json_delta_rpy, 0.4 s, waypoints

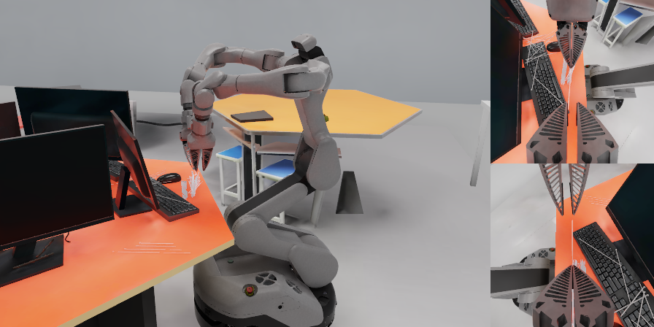R 324 6 130, 4 46 -89, 100 -8 0, 0. L 324 148 178, 0 -35 -94, -100 3 -1, 21. Base. Camera 621 1833 814, -26 -90 -34, -96 27 0

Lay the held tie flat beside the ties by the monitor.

{"right": {"position": {"x": -6.5, "y": 33.4, "z": -2.3}, "rotation": {"roll": 0.3, "pitch": 0.1, "yaw": 2.3}}, "left": {"position": {"x": -0.7, "y": -11.7, "z": -14.0}, "rotation": {"roll": -0.3, "pitch": -0.4, "yaw": -0.5}, "grip": 0.18}}
